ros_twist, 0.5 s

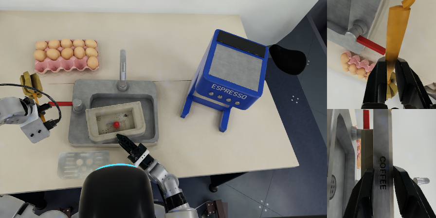R 272 4 102, 67 73 14, -15 -5 99, 21. L 328 231 168, 34 -10 -93, -41 88 -24, 11. Camera 5 -4 858, 43 -17 -89, -7 -99 15

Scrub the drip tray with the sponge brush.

right_twist: {linear: {x: 0.002, y: -0.001, z: 0.002}, angular: {x: 0.00, y: 0.00, z: 0.01}}
right_gripper: {position: 0.000}
left_twist: {linear: {x: -0.026, y: -0.147, z: 0.186}, angular: {x: -1.00, y: 0.52, z: 0.74}}
left_gripper: {position: 0.000}
